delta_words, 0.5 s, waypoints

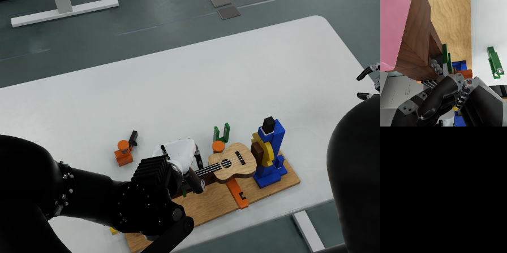R 357 653 567, -98 8 19, 17 -21 96, 32, tips -46 122 179, -51 176 197, -52 124 145, -72 130 134, -91 136 124. L 24 723 398, 69 72 9, -12 0 99, 17, tips 52 115 185, 55 170 196, 55 125 144, 76 130 135, 96 133 126. Camera 858, 0 82 58, 100 0 0

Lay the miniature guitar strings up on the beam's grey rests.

R right 0 open 4t500501500i500499500r500500500 L left 2 away 5 tipaway 0 close 17t500500500
